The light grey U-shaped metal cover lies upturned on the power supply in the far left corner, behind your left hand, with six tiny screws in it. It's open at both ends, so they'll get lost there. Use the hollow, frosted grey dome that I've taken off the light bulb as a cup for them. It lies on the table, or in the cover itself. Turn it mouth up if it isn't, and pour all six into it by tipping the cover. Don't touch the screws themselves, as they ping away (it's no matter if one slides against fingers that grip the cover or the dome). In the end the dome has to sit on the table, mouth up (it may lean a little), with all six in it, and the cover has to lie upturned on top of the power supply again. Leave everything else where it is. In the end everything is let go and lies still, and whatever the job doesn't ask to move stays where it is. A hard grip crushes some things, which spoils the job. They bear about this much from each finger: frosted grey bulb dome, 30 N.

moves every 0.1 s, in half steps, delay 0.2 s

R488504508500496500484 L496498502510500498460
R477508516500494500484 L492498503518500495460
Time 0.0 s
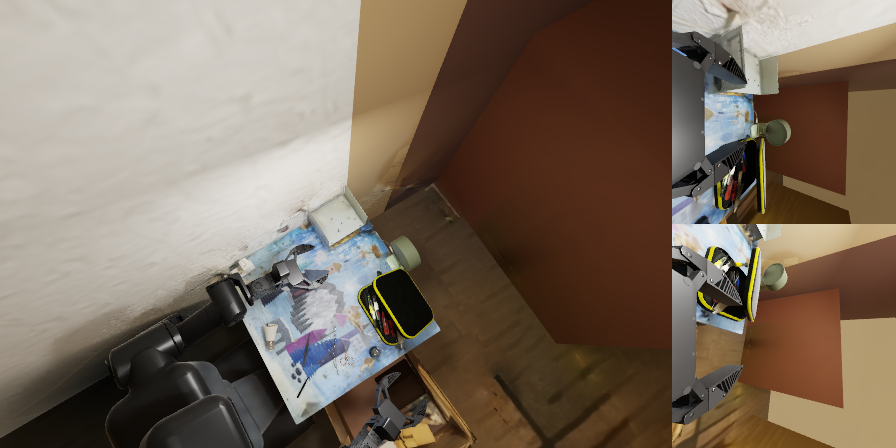C574 R560791217568527568571500429094e453783122 L492792307585528545547500412095e368784234

R449518534499484501487e517488458 L479504502536500490460e439474525
R427526549499478501494e524482445 L470504505553502487465e432470538
R414534554497474500500 L467516500559502498482
R406534560499472501500 L472514501560496504491
R406534560499472501500 L480506498556492516500
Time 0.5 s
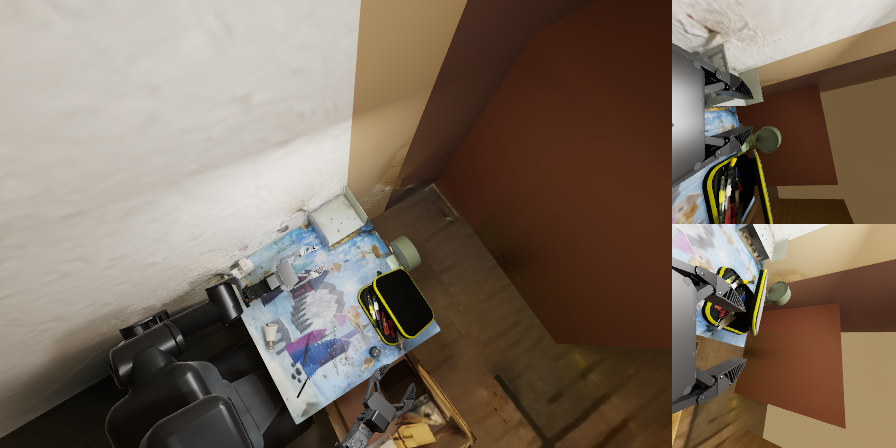C574 R551793223562527574577499436079e455782116 L489788309586507550548520415050e360781237

R406534560499474501500e525494482 L487508496552486529500e484490518
R406534560499474501500e529496486 L493496493551482536500e488492508
R407532561497472500500 L497494489550480541500
R407530561497472500500 L497490489548478539500
R407528561500472500500 L498492490547478541500
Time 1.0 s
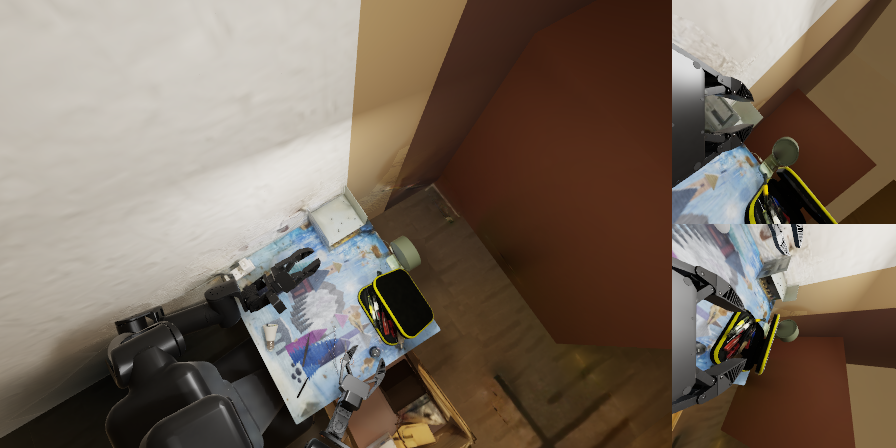C574 R525802240540528587591499458079e459780112 L483790310580496560543574448042e356778241

R406530560500472500500 L504494493541482544500
R407532558499472501500 L505494494536484544500
R409530560499474501500 L508494500528486546500
R409528563500474500500 L510498504522488550500e535512536
R406528563500472500500e527512542 L513500509516490553500e537512545
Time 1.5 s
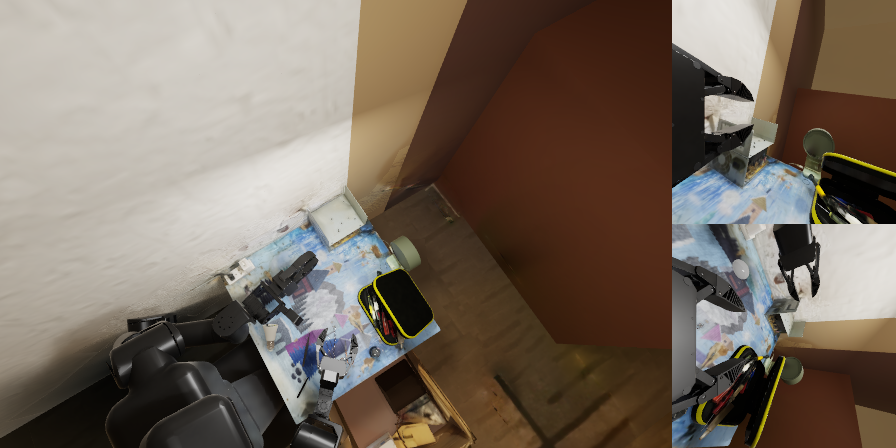C574 R501810255517530594598499482079e463782117 L482789309569501572510599488042e360781241

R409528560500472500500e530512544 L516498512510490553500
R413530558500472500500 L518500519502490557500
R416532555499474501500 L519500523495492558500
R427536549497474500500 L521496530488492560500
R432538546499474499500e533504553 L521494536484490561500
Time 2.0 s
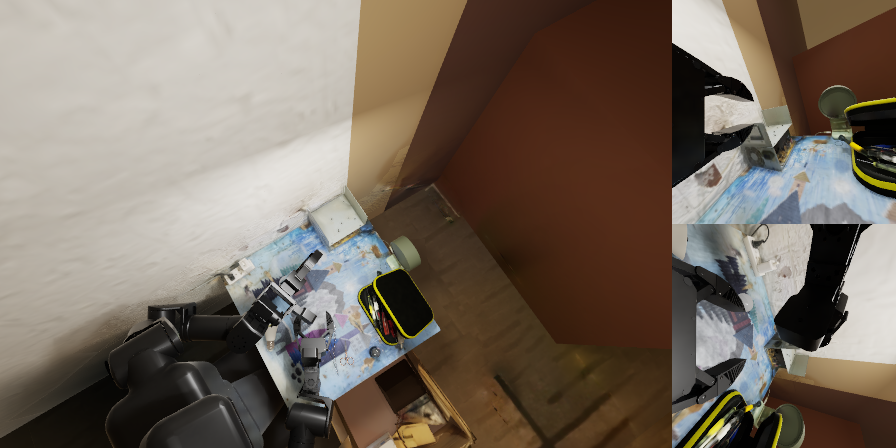C574 R478817270494530595600500506079e468785128 L485792312554530579458591494042e372783251

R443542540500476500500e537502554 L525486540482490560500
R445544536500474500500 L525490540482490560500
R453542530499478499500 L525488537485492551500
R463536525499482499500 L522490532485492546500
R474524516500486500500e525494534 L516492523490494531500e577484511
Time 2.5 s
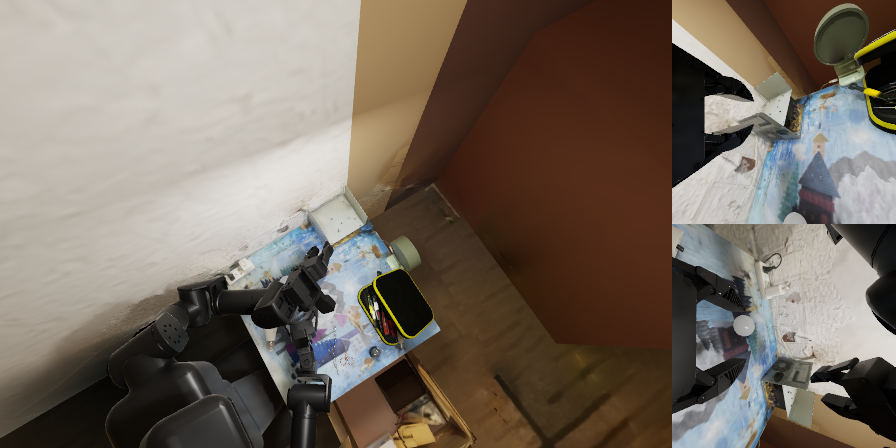C574 R462827281473530591596500529079e474786141 L488794319518566573417550476042e395782266

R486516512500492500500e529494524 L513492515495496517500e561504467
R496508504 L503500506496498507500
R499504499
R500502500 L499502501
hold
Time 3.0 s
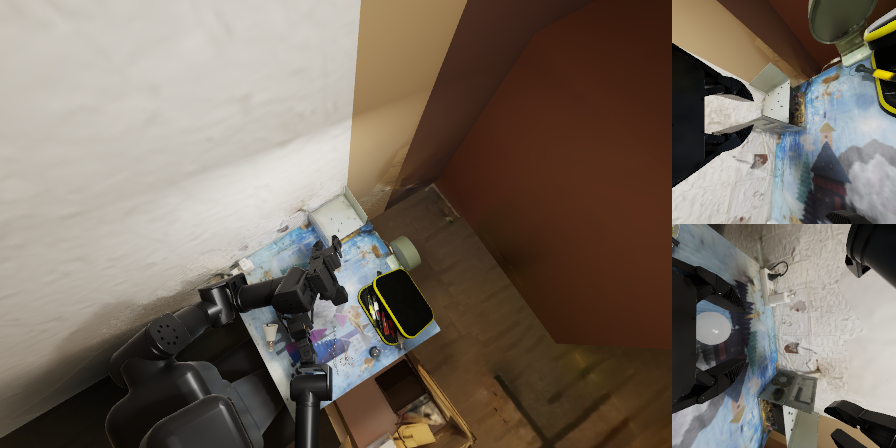C574 R457831284465530589593500537079e478786148 L491793323502573568409530470042e411780266

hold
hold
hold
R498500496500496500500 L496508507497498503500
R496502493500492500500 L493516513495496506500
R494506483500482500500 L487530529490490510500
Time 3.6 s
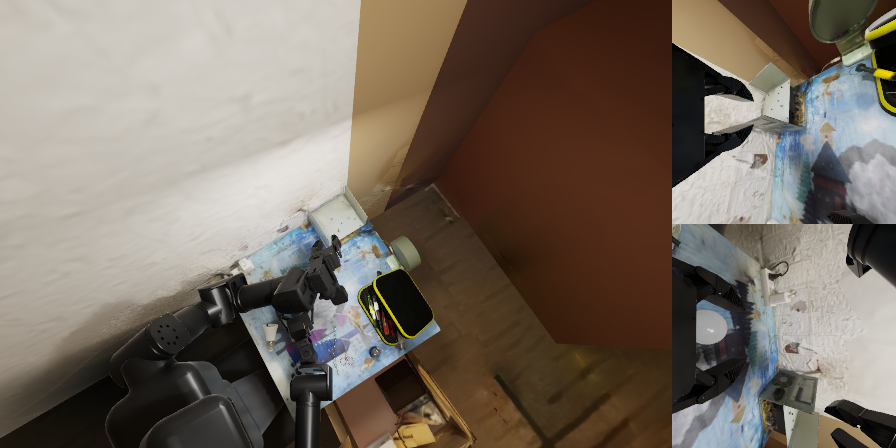C574 R457831284465530588593500537079e479785148 L491794323501573568409529470042e412780266

R491508478500476500500e541488508 L480542542486486515500
R496514477500476500500e542488514 L475548548486484517500
R495518479501476499500 L476546546486484517500
R498526485500484500500 L477544542486484515500
R501528493499490499500 L477542542488486513500
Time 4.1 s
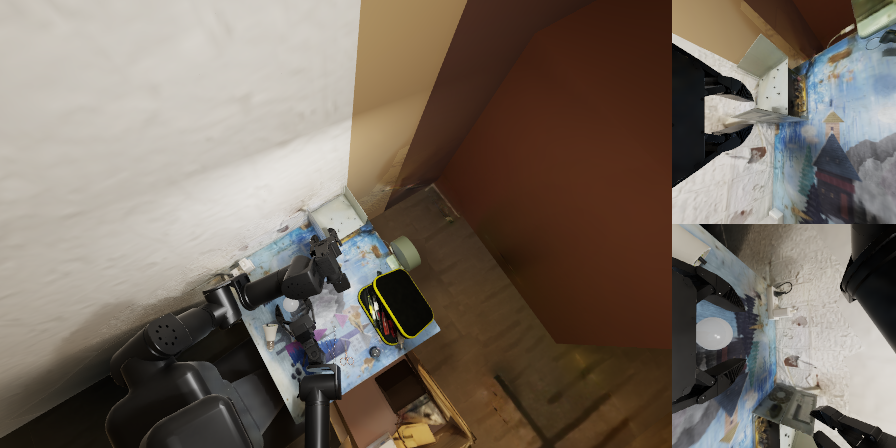C574 R455833279449529581585500553079e485784150 L487804331486579560410515459042e417778265

R497524497500494500500 L480536536490490510500
R500522500 L485528530492490509500
R500520497499498501500e510494515 L489518523496494507500e505482530
R499512499e516492512 L493510516497496503500e497486527
R501506499 L495502509
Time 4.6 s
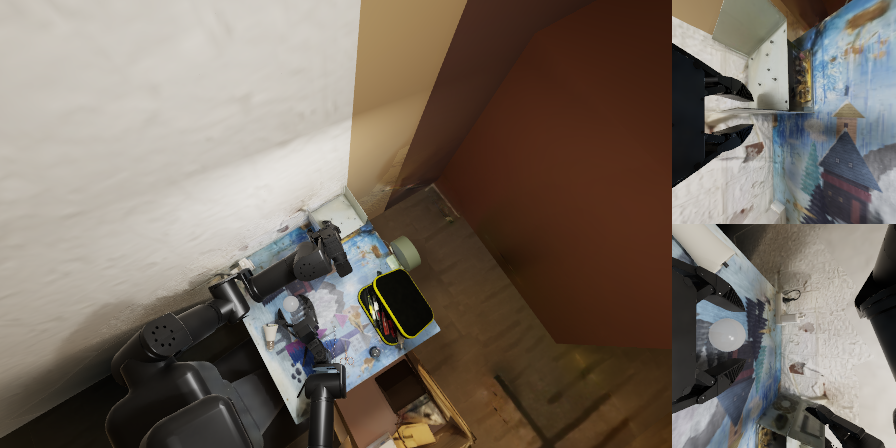C574 R455838278444529578581500559079e486783154 L482814340472582550414501449042e423774269

R500506497
L501496501
L501496501
hold
hold
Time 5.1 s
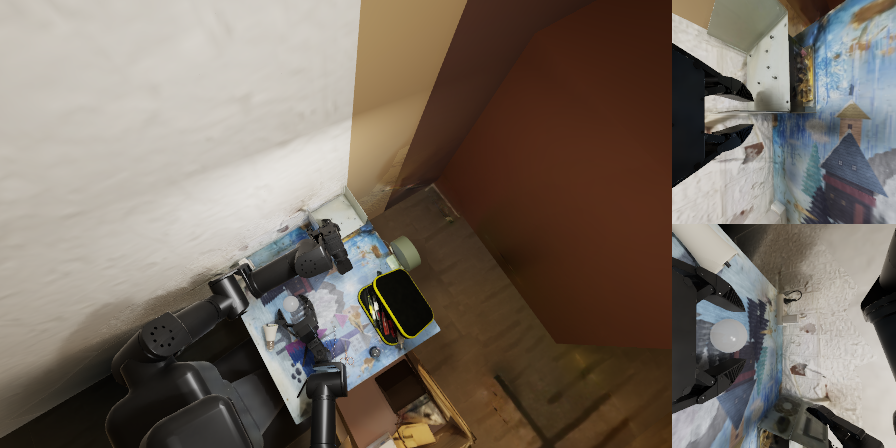C574 R455839278443529577581500559079e487782156 L481815341470582549414500448042e422773272

hold
R501500499499498499469 L500500500500500500460
R500500500499498499469 L500500500500500500460
R500500500501500499475 L500500500500500500470
R499502499500500500490 L499500501500500500489
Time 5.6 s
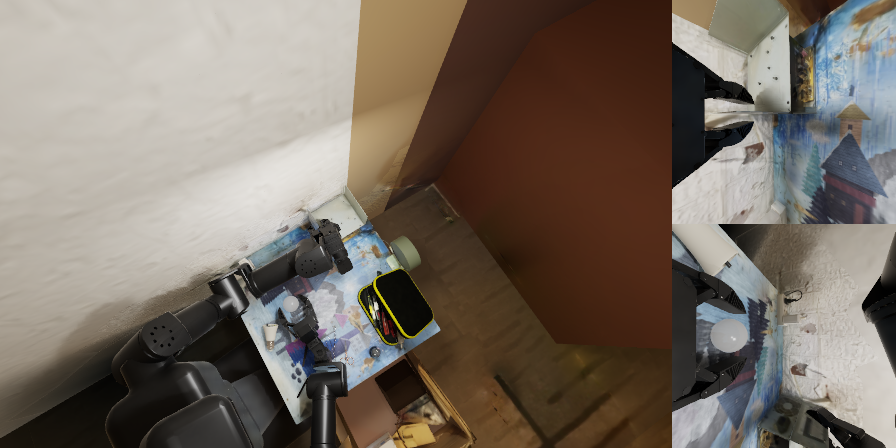C574 R455839278443529577580500560065e488782155 L481815341470582549414500448021e422772272

R499488499503498497494 L500498500501500499500
R501472499505496491494 L499496499503500497500e485500510
R507448498512494484494e542486476 L496492496507500493500e471508508
R510430498519494477504e550482473 L493488496510500490498
R515432495528490464500 L493490490509502484498
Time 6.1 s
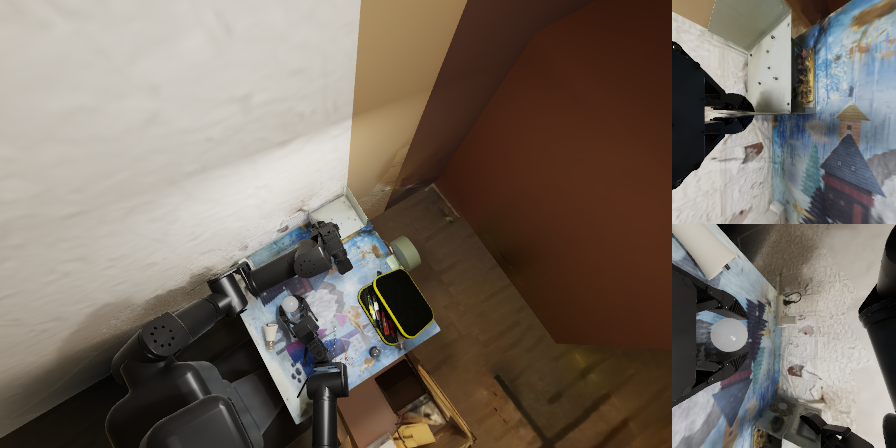C574 R455836277443529577579495561054e490781154 L481814341472582550415502448003e420773273

R517442494537488455500 L491488492511502483498
R522452494542490449500 L487490491511500483498
R524456492543490445500 L487490491511500483498
R522458491545488443500 L485492489511502483498
R524456492545488443500 L485492489511502483498
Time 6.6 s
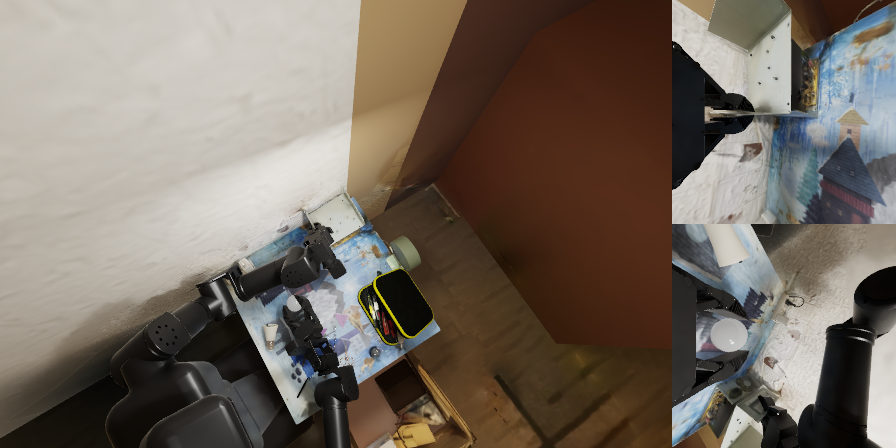C574 R460822276448527581563448558054e501776148 L479812339483580557416518450003e411778270

R524458492545488443500 L484492488511500483498
R524456492545488443500 L485492489511500483498
R525460493545490443500e519484482 L485490486509502484498e452508490
R527464495543492442500e516488482 L485488484508504488498e453506495
R531470496540494442500 L491484478507508493498
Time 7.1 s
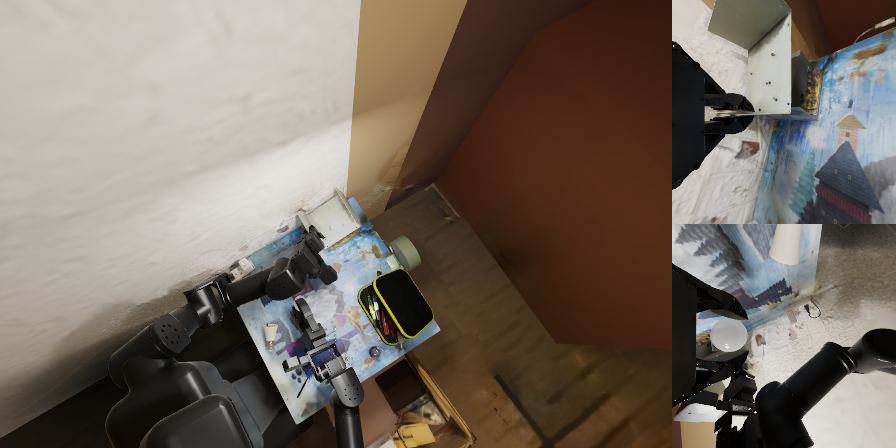C574 R466812274452519585517406531054e509771144 L476810336496576564419535453003e400782265

R534472496542496441500 L492482473503510494498
R534480496540498439500 L498472470501512496498
R532486495537498439500 L502464466503514497498
R532488495537500439500 L511452459503518497498
R537490496537500439500 L518446451501522499498
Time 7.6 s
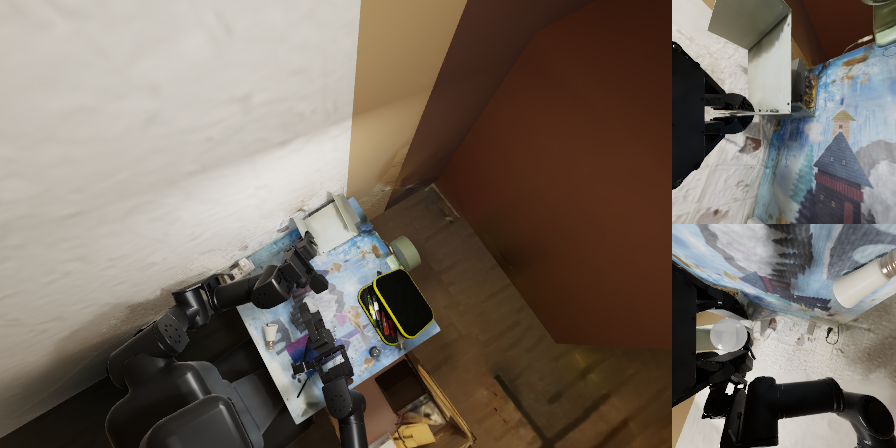C574 R474806273457512589467406497054e512768140 L473806331504575566418541459003e392783264

R532494495536500438500 L524436448500524497498
R535498495536502438500 L526432445500524497498e508500500
R535498495536502441500 L531434447503524497498e517502497
R535502495535502439500 L531440449503524497498
R531500496532502445500 L531454449503522497498
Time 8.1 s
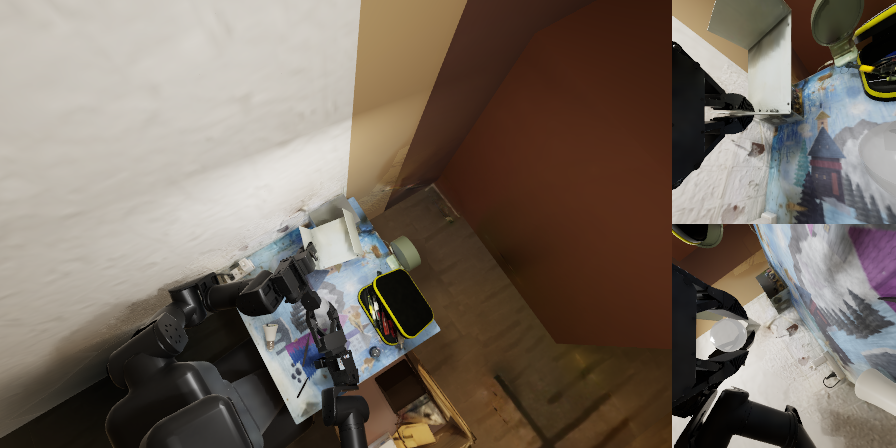C574 R484803272462503593418452468054e512767138 L478791316518575564412541477003e389782266

R527500498528502452500 L532464448504522498498
R520502499519500468500 L532480445504520498498
R513502501511500483500 L533488446504520498498e514508483
R507500501505500491500 L528496452506518500498e511508480
R503498503 L524498460504514498498
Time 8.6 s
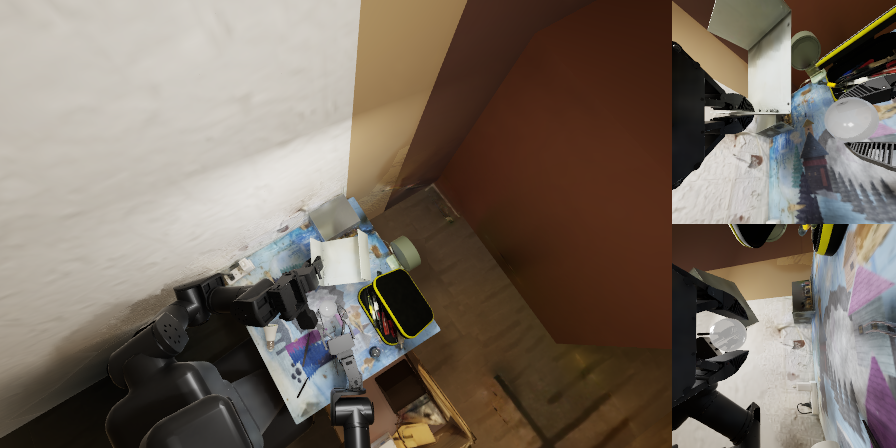C574 R491803271463495593407497463054e511769139 L486783303531573561409542495003e392782266

L517500470501510499498
R500496503 L511498480501506499498
L505496491
L504498496
L501498499
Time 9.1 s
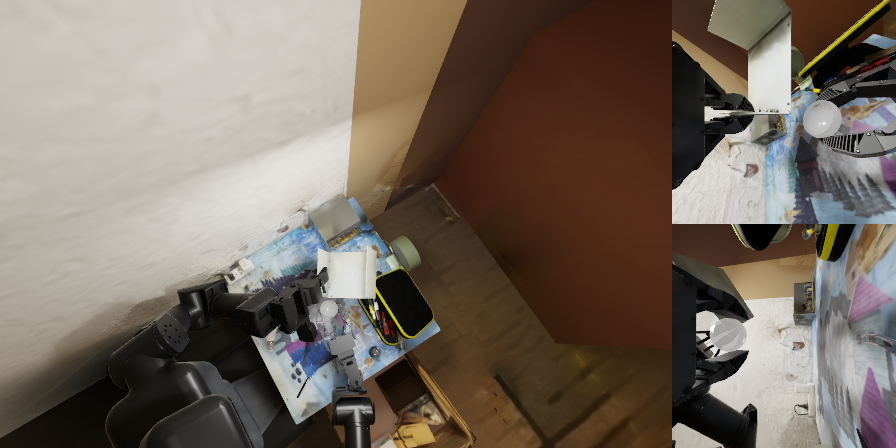C574 R491803271463495593407500463054e511769140 L490784296536572560409542505003e394783264

hold
hold
L501496499
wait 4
L500500497503500500498
L501500496
L501504487506502500498
L501502484511500500498
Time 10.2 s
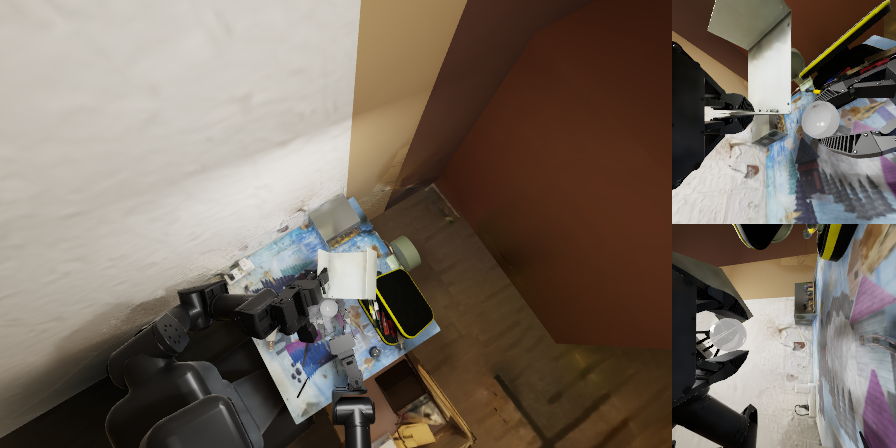C574 R491802271463495593407500463054e511769140 L491783295537571561409542506003e394783263

L501506479511500500498
L502504477511500500498
L501504482511500500498
L501504484511502500498e493508472
L498502487511500500498e493508472
